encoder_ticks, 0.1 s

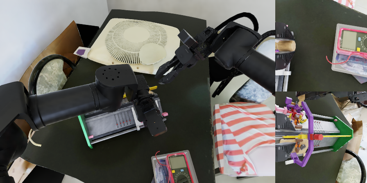R joints -87 -38 82 -65 -42 13 79, 568 -77 220, -12 69 -71, 98 19 2, 26. L joints -103 30 -106 -101 5 -9 -63, 402 -29 136, 4 -30 -95, -17 94 -30, 24. Camera 142 78 750, 57 -8 -82, -13 -99 0
1058,1614,2980,1306,1571,2194,2947,26,880,2390,846,894,2102,1945,1332,24

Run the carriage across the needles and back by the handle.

1058,1614,2980,1306,1571,2194,2947,26,880,2387,849,896,2104,1946,1334,21
